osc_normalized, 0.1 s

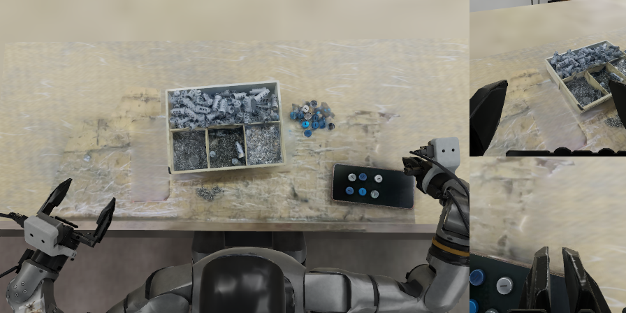R 245 -352 52, 53 18 -83, 9 -98 -16, 11. L 164 277 227, 88 -37 -29, -38 -93 3, 82. Camera 151 4 860, 13 3 -99, 1 -100 -3

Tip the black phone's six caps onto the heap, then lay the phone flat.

[-0.005, -0.004, -0.020, 0.008, 0.028, -0.017, 0.75, 0.000, 0.000, 0.000, 0.000, 0.000, 0.000, -1.00]
